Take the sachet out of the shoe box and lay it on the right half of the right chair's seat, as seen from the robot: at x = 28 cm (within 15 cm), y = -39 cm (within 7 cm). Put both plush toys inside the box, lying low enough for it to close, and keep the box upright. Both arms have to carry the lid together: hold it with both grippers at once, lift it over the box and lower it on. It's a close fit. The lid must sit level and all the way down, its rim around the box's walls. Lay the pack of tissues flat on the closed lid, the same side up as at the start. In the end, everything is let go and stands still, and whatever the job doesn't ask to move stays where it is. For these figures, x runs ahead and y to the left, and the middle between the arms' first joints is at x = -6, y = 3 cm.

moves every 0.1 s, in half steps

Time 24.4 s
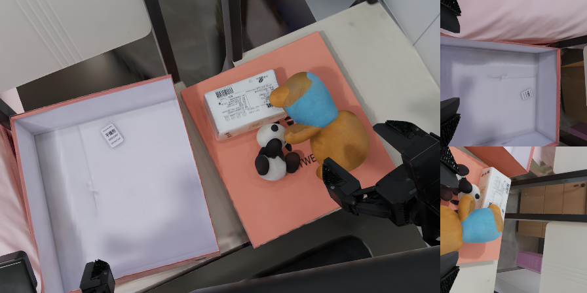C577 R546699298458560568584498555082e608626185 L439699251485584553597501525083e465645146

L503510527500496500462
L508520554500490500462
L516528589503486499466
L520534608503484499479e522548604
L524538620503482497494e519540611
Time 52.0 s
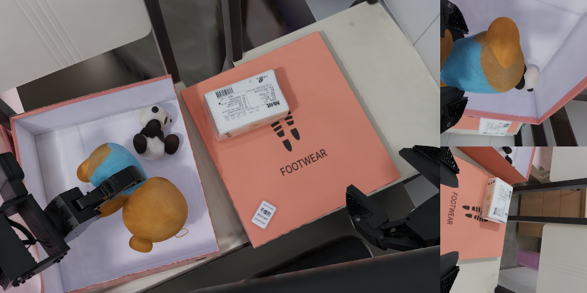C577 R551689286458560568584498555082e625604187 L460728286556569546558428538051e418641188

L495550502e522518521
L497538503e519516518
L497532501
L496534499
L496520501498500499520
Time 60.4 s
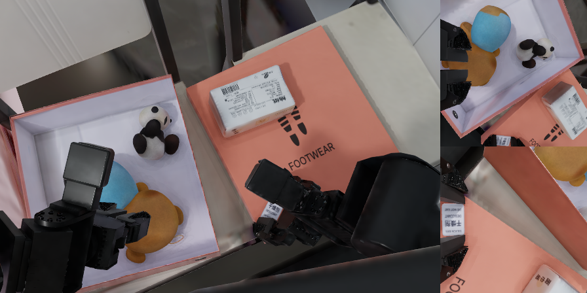C577 R519739276467592519551501586043e604651231 L462705270520593531595489471011e409633190

R503502503501502498492
R503502503501502498493
R506490502
R508478501
R505456498501504503490
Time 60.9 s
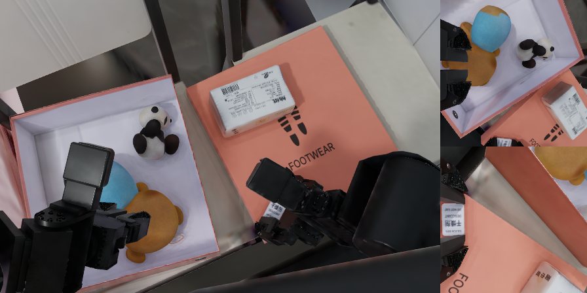C577 R520736276468593519552500586043e604651229 L462705270520593531595489471011e409633190

R508442496501510503490
R506438496500512500490
R503440497499512502490
R499464502501508503490
R499488502
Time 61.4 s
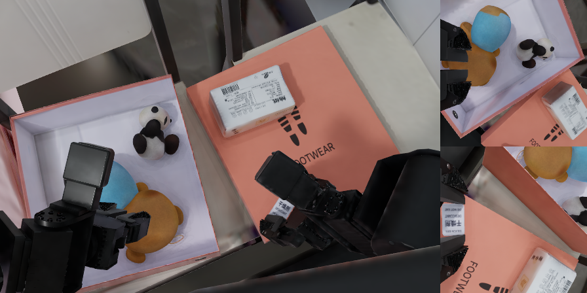C577 R522725275469593522558500581043e603651223 L462705270520593531595489471011e409633190

hold
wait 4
R500500506e500500500
R500500523504502501490e499500502
R499500549509506505490e501500504
R498498576514508509490e502500507
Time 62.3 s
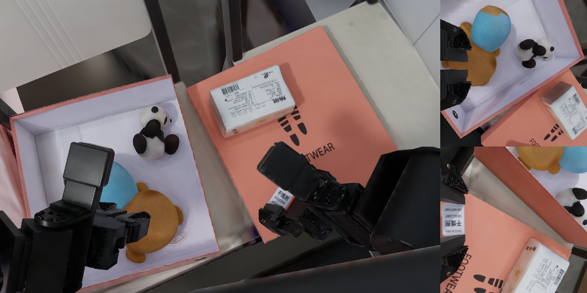C577 R521724282467591527561498580043e602651223 L462705270520593531595489471011e409633190

R503498597518508509490e500502511
R509492614523506508490e499502515
R513484628526504510490e501502515
R518478637529502508490e500502517
R526470639532496505490e500502517
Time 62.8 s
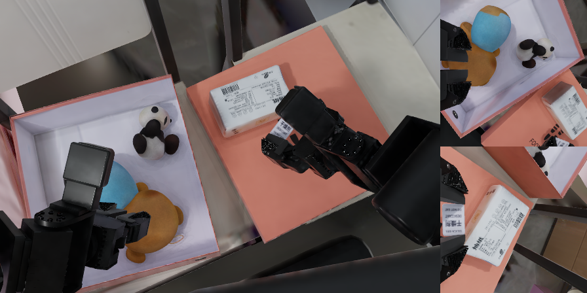C577 R524720313461579548564485576043e602652226 L462705270520593531595489471011e409633190

R529464636535490504490e502502518
R533462625534484500490e502500518
R539464610533478491490e501500520
R540466595531472486490e501502520
R541478575527468480490e501500520
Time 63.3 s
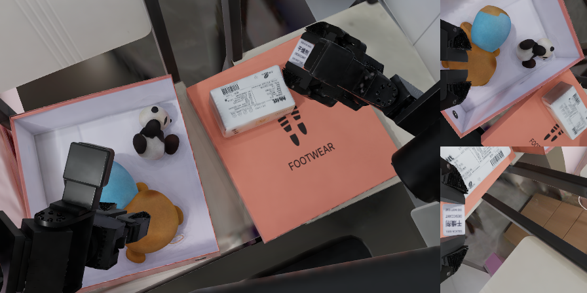C577 R531711340454566560549462579043e603652230 L462705270520593531595489471011e409633190

R548492556520466473490e501500520
R553510536514464469490e501500520
R560524522507462464490e501500520
R568540506500464460490e502500518
R577548494496466458490e503498516
